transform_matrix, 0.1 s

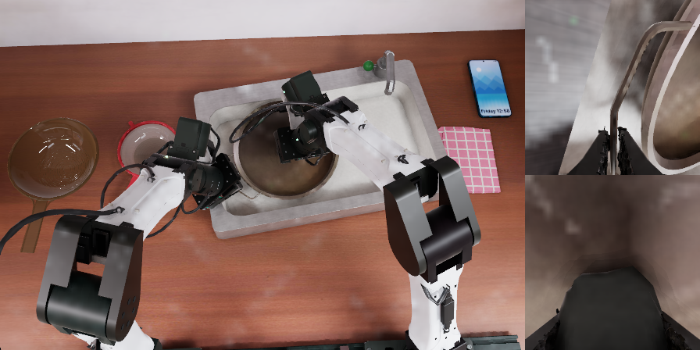R 426 -39 49, 23 22 -95, 23 -96 -16, 47. L 346 82 50, 20 -50 -85, 42 -74 53, 4. Camera 19 34 909, 38 -1 -93, -4 -100 -1
right matrix: 0.945 0.232 0.231 0.426 0.182 -0.959 0.218 -0.039 0.272 -0.164 -0.948 0.049; gripper: 0.047
left matrix: 0.887 0.418 0.197 0.346 0.458 -0.738 -0.495 0.082 -0.062 0.530 -0.846 0.050; gripper: 0.004

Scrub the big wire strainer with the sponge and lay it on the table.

right matrix: 0.950 0.218 0.224 0.404 0.166 -0.959 0.232 -0.006 0.265 -0.183 -0.947 0.055; gripper: 0.006
left matrix: 0.887 0.418 0.198 0.346 0.458 -0.739 -0.494 0.082 -0.060 0.529 -0.847 0.050; gripper: 0.000
